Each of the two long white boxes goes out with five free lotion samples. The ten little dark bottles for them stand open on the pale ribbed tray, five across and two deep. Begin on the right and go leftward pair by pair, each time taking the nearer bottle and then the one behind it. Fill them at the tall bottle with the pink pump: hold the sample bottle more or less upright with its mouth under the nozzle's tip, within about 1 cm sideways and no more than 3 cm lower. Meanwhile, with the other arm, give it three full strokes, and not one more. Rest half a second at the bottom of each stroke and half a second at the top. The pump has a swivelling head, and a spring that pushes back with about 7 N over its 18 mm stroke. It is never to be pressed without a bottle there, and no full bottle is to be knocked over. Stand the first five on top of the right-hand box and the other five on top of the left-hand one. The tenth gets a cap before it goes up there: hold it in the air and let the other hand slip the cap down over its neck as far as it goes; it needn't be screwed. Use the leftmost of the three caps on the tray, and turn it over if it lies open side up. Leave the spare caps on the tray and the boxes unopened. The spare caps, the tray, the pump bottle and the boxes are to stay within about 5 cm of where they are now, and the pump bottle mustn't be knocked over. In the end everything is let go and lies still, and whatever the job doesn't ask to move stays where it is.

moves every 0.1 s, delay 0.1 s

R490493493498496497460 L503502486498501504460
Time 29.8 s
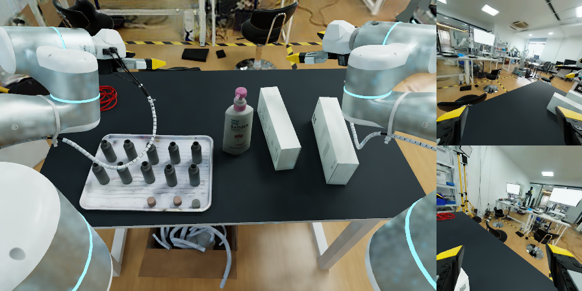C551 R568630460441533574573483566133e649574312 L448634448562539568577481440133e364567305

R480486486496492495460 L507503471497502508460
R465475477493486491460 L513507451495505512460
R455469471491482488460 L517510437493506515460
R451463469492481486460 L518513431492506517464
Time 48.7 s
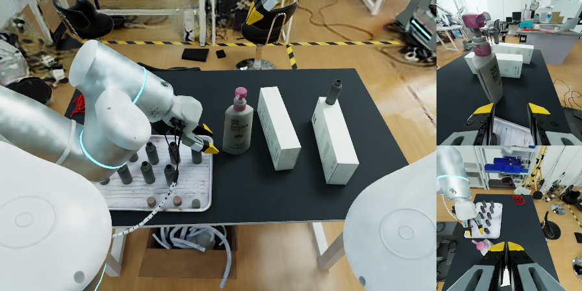C551 R520593424443582499497500600000e613505317 L490659381569571514520499402056e378540317

L449506521501501501500
L473502512
L487500508
L497499503
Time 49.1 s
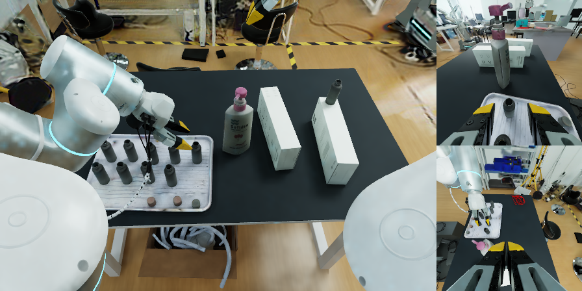C551 R520593424443582499497500600000e613505317 L480660385568572513519500402056e372541309

hold
hold
L505512502500492500500
L510525503500485500500
L520533492498490499500
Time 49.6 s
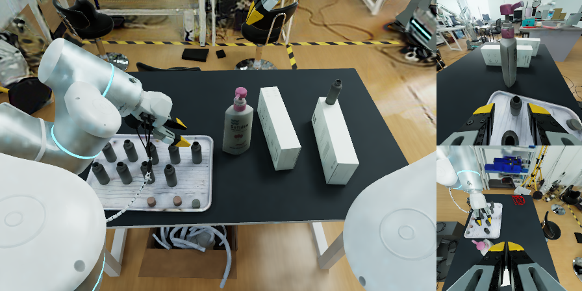C551 R520593424443582499497500600000e613505317 L481665388565572525533502406056e373546314

L523534490497495499500
L517528496498498500500
L514524498
L508514500499500501460
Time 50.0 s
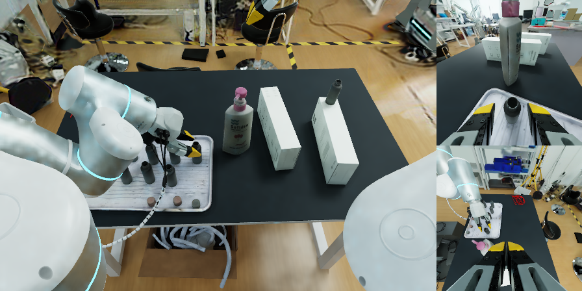C551 R520593424443582499497500600000e613505317 L486674387565572526537500407056e375555322

L504507499500500500460
L501502500500500500471
L499501500500500500480
L498501500500500501481
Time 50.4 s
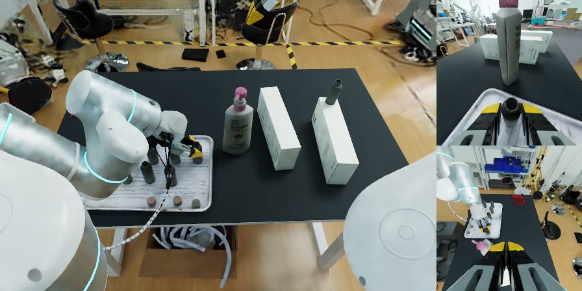C551 R520593424443582499497500600000e613505317 L487675387565571526537500407034e376557325

L499501500500500501481
R499509490 L508486499
R498518480 L516471498
R497532464 L533451497500500500490
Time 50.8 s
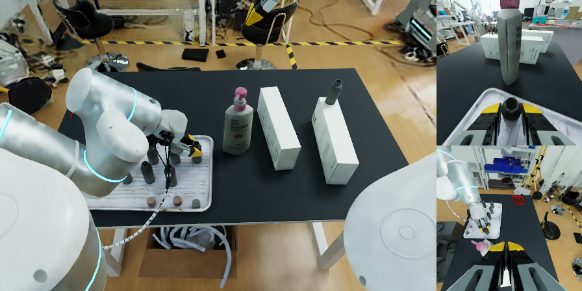C551 R519595421443582499497499600000e615506316 L488671387564573526538500407034e380550326

R497539456 L544440496500499499490
R496539454 L549443496496489502490
R496535459 L547452495492477505490
R498528471 L550461490491479507490
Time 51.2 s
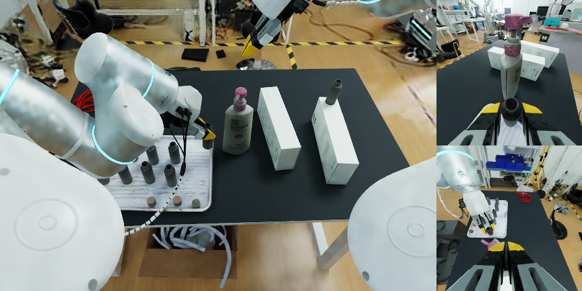C551 R517609406443582499497499600000e619507312 L499652388553577534559495419034e399527331

R500525479 L552463487491480506490e609420501
R500524487 L542470502496489504490e574447493
R500526490 L530477515e539474494
R500526492 L517486514503502499490
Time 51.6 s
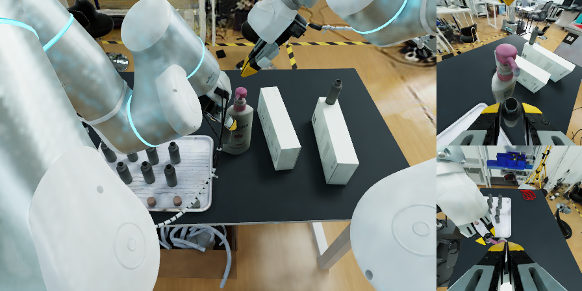C551 R517620400443582499497499600000e621510313 L512643389542583536573493432034e426507334

R500524495 L511492503
R500515497 L504499498e501498498
R500507498 L501501498e504496497
L490503507
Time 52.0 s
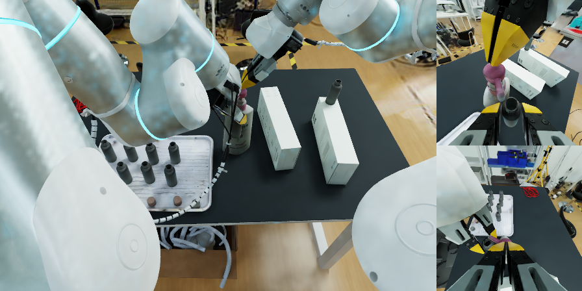C551 R517624399443582498497500600000e621511315 L515642388545582535571491430034e427506334

L494500506
L498501501
hold
hold
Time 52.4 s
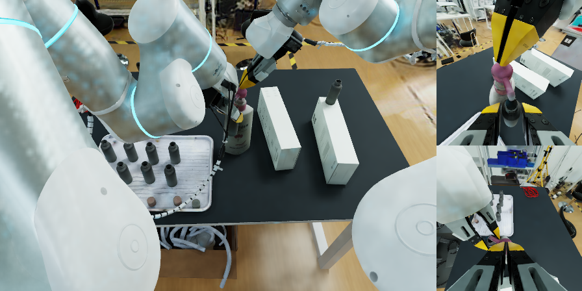C551 R517624399443582499497500600000e621511315 L514641389544582536572492431034e427506333

hold
hold
hold
hold
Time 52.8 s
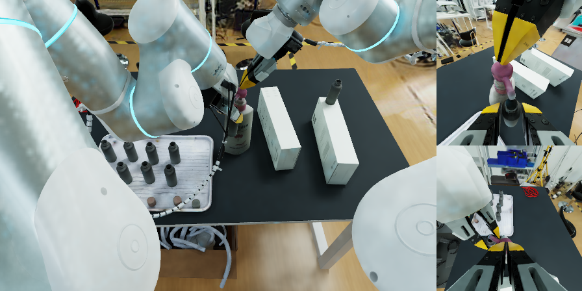C551 R517624399443582499497500600000e622512316 L514642390544582536572492431034e427506333

hold
R500509498
R500517496
R500518494
R499514494
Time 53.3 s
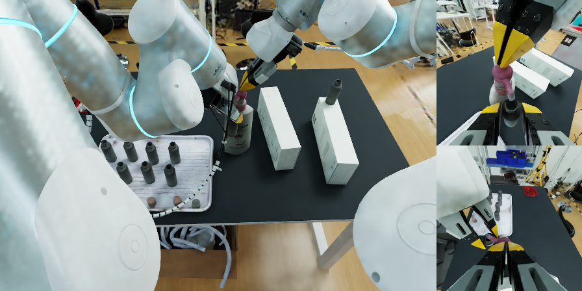C551 R517628399443582500498499600000e622513317 L514642390544582536572492431034e427506333

R500510495
R500508496
R500506496
R500505495
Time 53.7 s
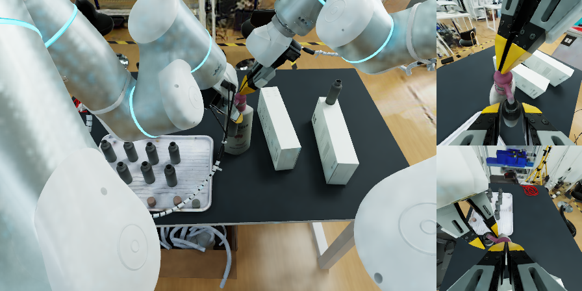C551 R517630400442582500498499600000e622513317 L514642390544582536572492431034e427506333

R500505494
R500505494
R500505494
R500505494
R500497494
R500490494
R499485498
R499483502
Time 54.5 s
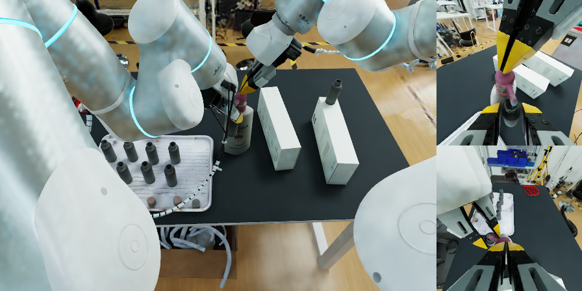C551 R517627398443582499497500600000e622512316 L514642390544582536572492431034e427506333

R500490501
R500496501
hold
hold
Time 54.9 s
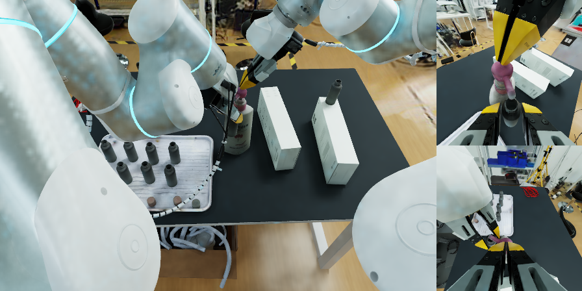C551 R517625399443582499497500600000e622512316 L514642390544582536572492431034e427506333

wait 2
R500508498
R500517497
R500519495
R500515494
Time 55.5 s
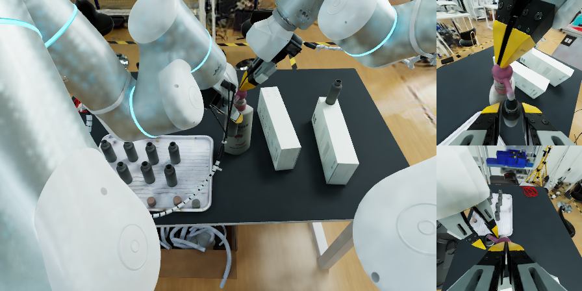C551 R517628399443582500498499600000e622512317 L514642390544582536572492431034e427506333

R500510496
R500509496
R500507496
R500505496
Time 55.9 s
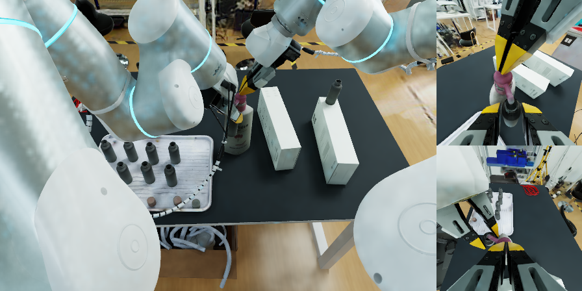C551 R517630399443582500498499600000e622513318 L514642390544582536572492431034e427506333

R500505496
R500505496
R500505496
R500505495
R500497495
R500490495
R500485499
R501484502
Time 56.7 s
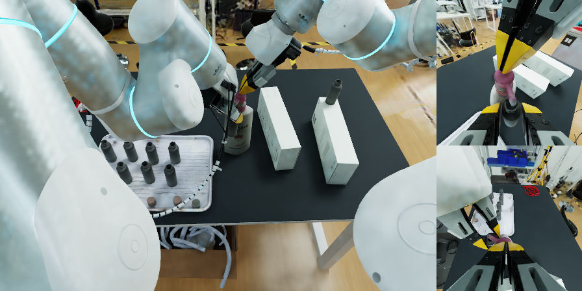C551 R517627398443582499497500600000e622512316 L514642390544582536572492431034e427506333

R501491502
R500497501 Le501497496
Le501497496
L494500506
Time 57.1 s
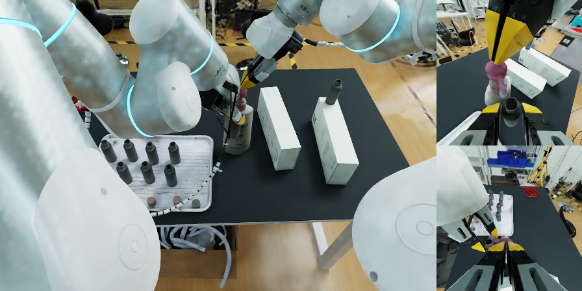C551 R517624399443582499497500600000e622511315 L514642389544582536572492431034e427505333

hold
L502500497
R500509498 L502500497
R500518497
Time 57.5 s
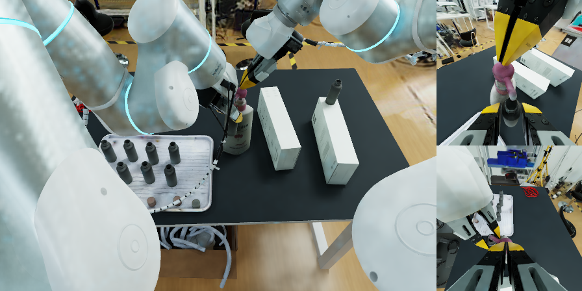C551 R517625399443582499498499600000e621512316 L514641390544582536572492431034e427505333

R500519495
R500515495
R500510496
R501509496
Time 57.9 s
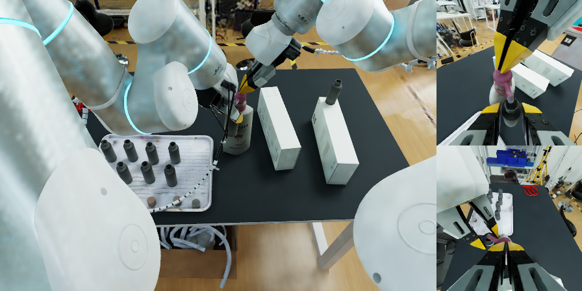C551 R517629399443582499498499600000e621513318 L514642389544582536572492431034e427505333

R501507496
R501505496
R500505496
R500505496
R501505496
R501505496
R501505495
R500505495
R500505496
R501505496
R501497495
R501490495
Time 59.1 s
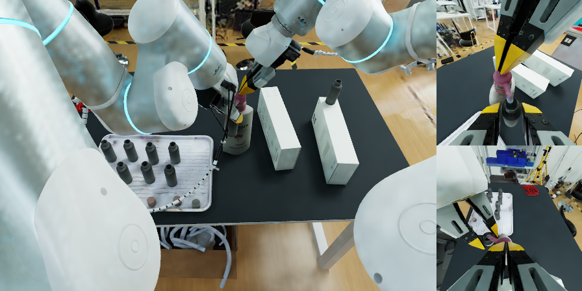C551 R517630399443582499497500600000e622513317 L514642389544582536572492431034e427505333

R500485499
R500485503
R501492502
R501497501
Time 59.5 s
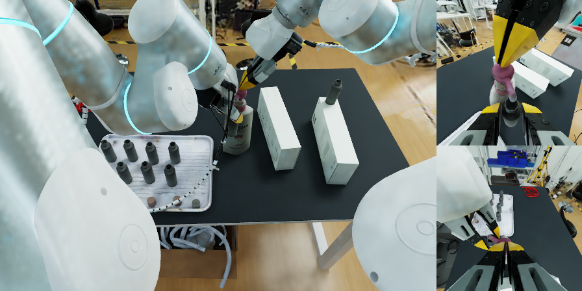C551 R517625399443582499497500600000e621511315 L514642389544582536572492431034e427505333

hold
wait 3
R501484504 L503499486505499498490
R501468507 L505497472509498495490
R504452529 L518506467507499494490
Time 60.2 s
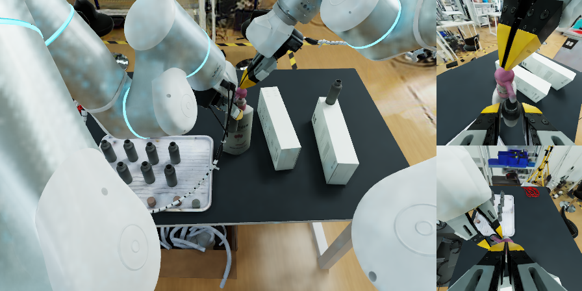C551 R517619399443582497497501600000e620509314 L514638388546576545573497432034e430507336

R506447544 L528510478506499494490
R507447554 L535509487507501495490
R506451554 L539508488507501495490
R504464542 L552507500506501495490
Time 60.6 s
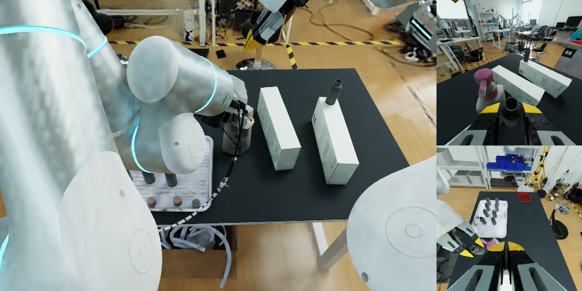C551 R519599416443582497497501600000e616506314 L523638387548566558576502435034e440519348

R503474531 L570509503504503494490e525571547
R502489515 L580505510500505495490e523562537
R500497506 L582505513495505497490
L581495521496504497490
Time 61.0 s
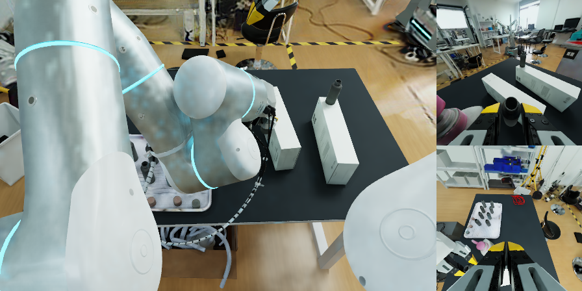C551 R520593424443582499498500600000e613505317 L547643394549566557573504432034e451541362

L581490524497504497490e527554521
L580492524497504497490e531567520
L582493524496503495490
L567497519495501495490
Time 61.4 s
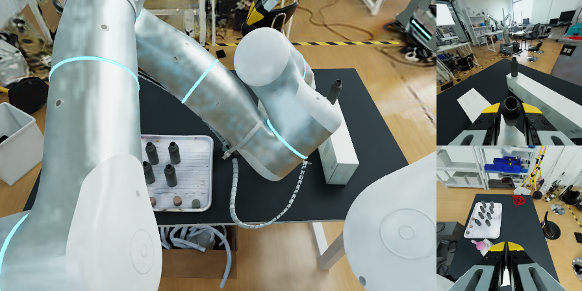C551 R520593424443582499497500600000e613505317 L570643404550568553568506427033e460559367

L552499514495500495490e534573504
L542502511496500497490
L539511508495499498490
L539521508494500499490
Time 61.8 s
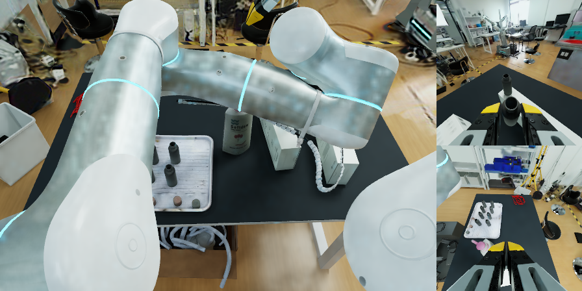C551 R520593424443582499497500600000e613505317 L587642413552569550566505425033e475583367

L540519511494500499490
L529517508495499499490
L519517501495498499490
L509515499
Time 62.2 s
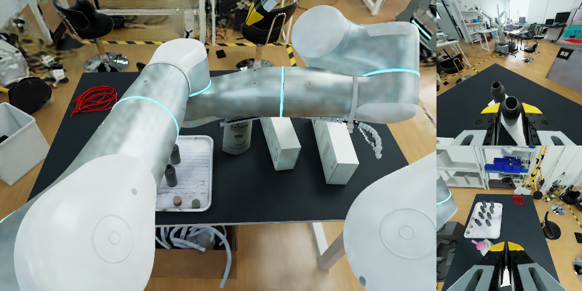C551 R520593424443582499497500600000e613505317 L596647417553571547566501425033e486594364

L506512499e503500499
L503507499e500497500
L499503499
L499502499
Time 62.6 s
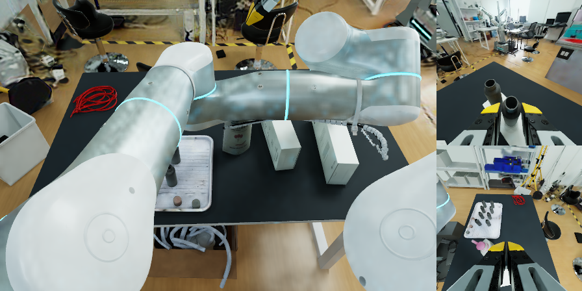C551 R520593424443582499497500600000e613505317 L597649417553570547567500425033e488595363

L499502499
L499502499
L499502499
L499502499
L499502499
L499502499500501501514
L499502499500501501514
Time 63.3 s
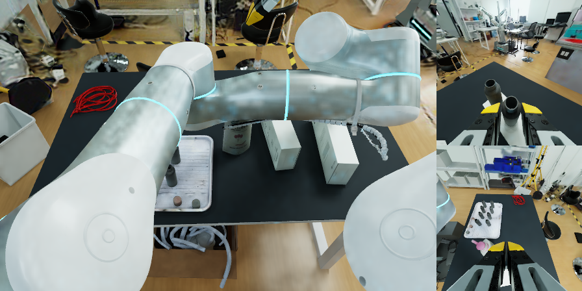C551 R520593424443582499497500600000e613505317 L597649417553571547566500425035e487595363

L500502499500500500511
hold
hold
hold
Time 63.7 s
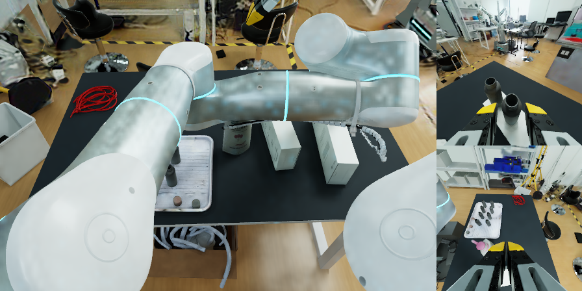C551 R520593424443582499497500600000e613505317 L597649416553571547566500425046e485593364

hold
L488493489
L474487479
L455483469502503501500
L442481466503504501500
L429487466505508503500
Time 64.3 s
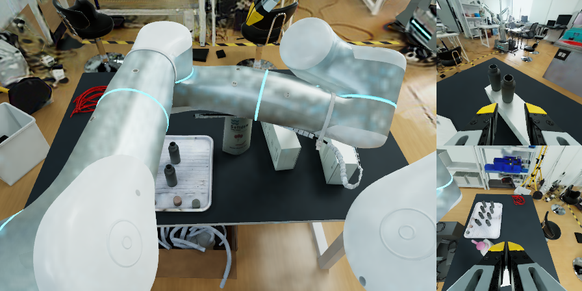C551 R520593424443582499497500600000e613505317 L585648403555571544567494426046e470579367

L421493468506511504500e428414493
L411505470505511507511e428437485
L412514463501509504511e427452481
L405523460500509505506
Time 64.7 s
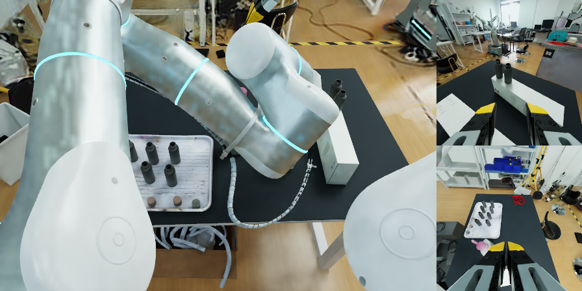C551 R520593424443582499497500600000e613505317 L560643388564567539553499415056e441552364

L402524463500508505500
L402524469499506505500
L403525471498506504500
L403525478498506504500
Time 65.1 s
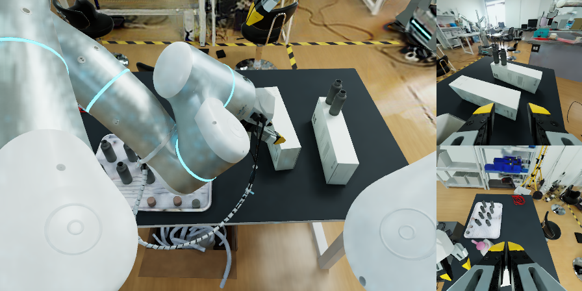C551 R520593424443582499497500600000e613505317 L535647376568567531541501409057e415545352

L405524485498505504500
L406521494498504503500
L408518499498504502500
L407515505499503502500
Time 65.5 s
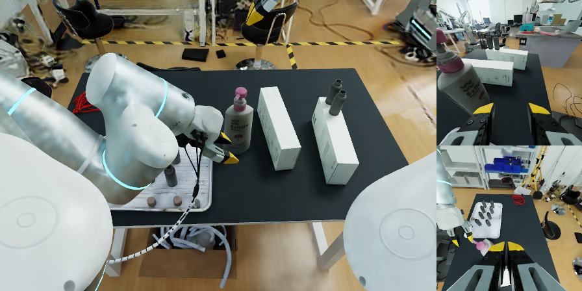C551 R520593424443582499497500600000e613505317 L505656367569570517524499403057e385541327

L407512507501503502500
L409508504501503502500e466482404
L410506499501503503500e478483409
L423504503501500503500
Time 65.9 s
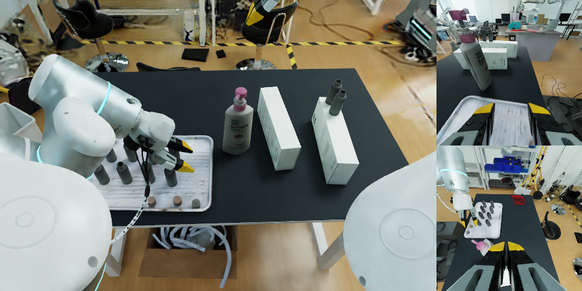C551 R520593424443582499497500600000e613505317 L473660364570571507511499401057e370534294

L441500501501499502500
L470499501
L485500503
L496500501
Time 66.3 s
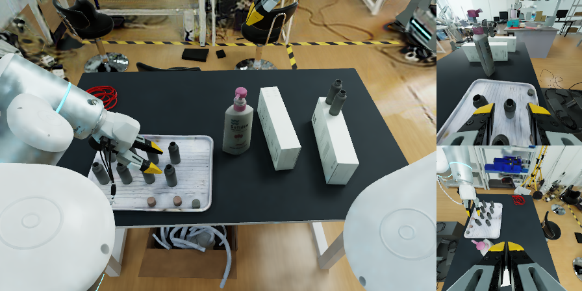C551 R520593424443582499497500600000e613505317 L462660364569572508511500401057e369531281

hold
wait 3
L504513501500496500500
L510526501500493500500
L519532495498495499500
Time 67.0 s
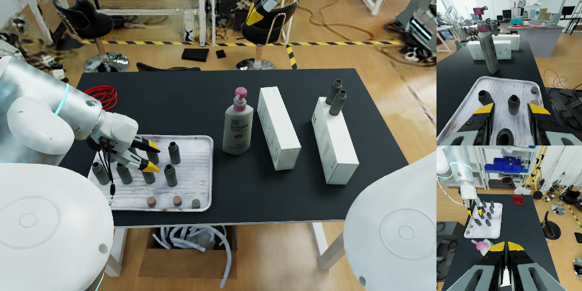C551 R520593424443582499497500600000e613505317 L462666366568572514519502402057e367537285

L522531493498498499500
L519526496
L516523497
L510513498499501500460
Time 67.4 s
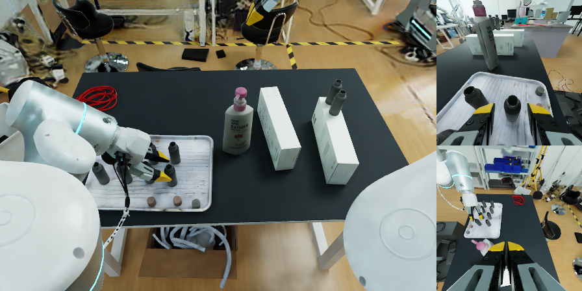C551 R520593424443582499497500600000e613505317 L468675365568572514520501402050e365545294

L505505498499500500460
L502501500500500500471
L502500500500500499481
L502500500500500499481
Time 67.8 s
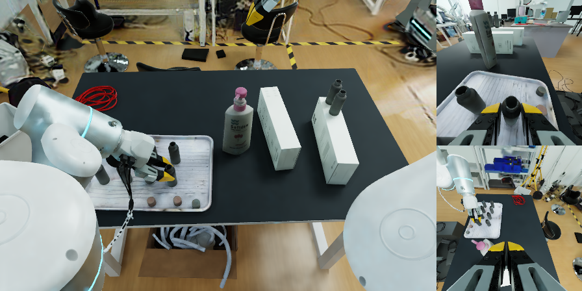C551 R520593424443582499497500600000e613505317 L468675365568572514520501402033e365547296

L501500500500500500481
R499508490 L509490503
R498517480 L517479507
R496529464 L533465513
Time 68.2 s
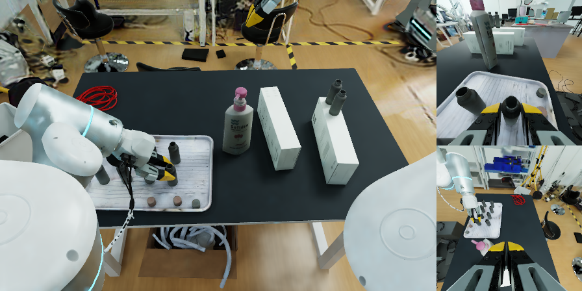C551 R519596421443582499497499600000e615506316 L471672366567573514521500402033e367544299

R495535456 L542457517
R495536455 L551456519499495501490
R495533460 L553459520497487502490
R497526472 L560466514496483503490e558466566
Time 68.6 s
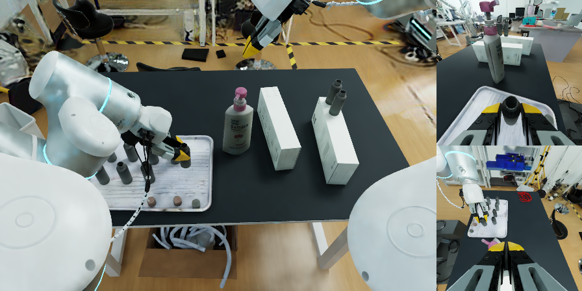C551 R518610405443582499497499600000e619507312 L484657376563575522536497407033e380532311

R498522480 L563471512494480504490
R499521488 L567474507493482505490
R498523491 L566473508494483505490
R498524493 L554476509497489503490
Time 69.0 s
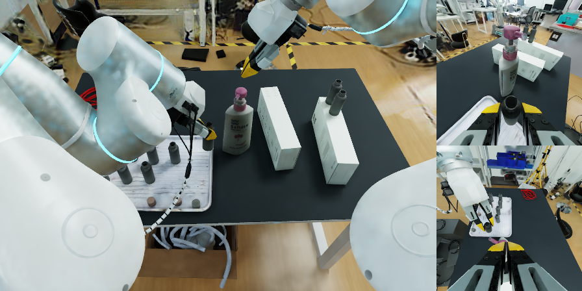C551 R517620399443582499497499600000e621509313 L504646383545583534570491429033e411514330

R499523496 L543479511500496502490
R500513498 L526485517
R499505499 L517489521
L508493516
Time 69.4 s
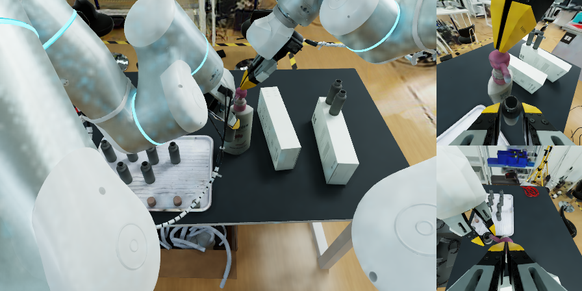C551 R517625398443582498497500600000e621511315 L513642388543583535572492431033e427506333

L503496507
R500498501 L501499501
R500498501
R500499501
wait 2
R500508499
R500517498
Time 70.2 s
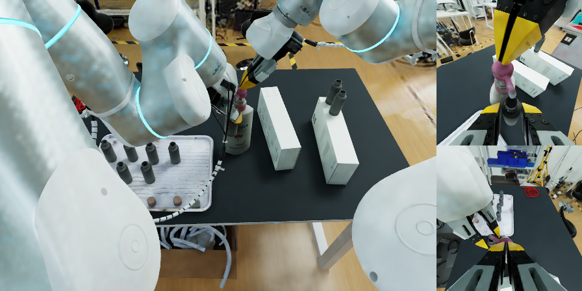C551 R517626399443582500498499600000e622512316 L513642389543583535571492430033e428505333

R500518495
R500515494
R500511495
R500510495
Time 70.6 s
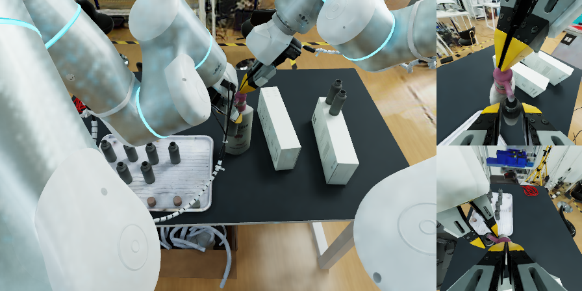C551 R517629399443582500498499600000e622513317 L513642389543583535571492430033e428505333

R500507495
R500505496
R500505496
R500505496
R500505495
R500505495
R500497495
R500490495
